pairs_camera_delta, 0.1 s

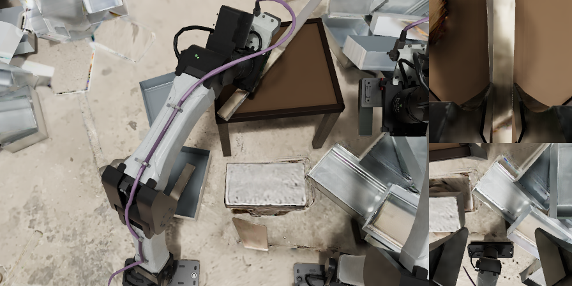R 331 -30 603, 11 -5 99, 99 1 -11, 87. L 90 -157 737, 51 -23 83, 78 53 -33, 24. Camera 884, -10 -41 -91

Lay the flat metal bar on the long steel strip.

R: position x=+0 y=+0 z=+0 | L: position x=-1 y=-1 z=+4 rotation rx=+0.7 ry=-1.2 rz=-1.6 grip=-24
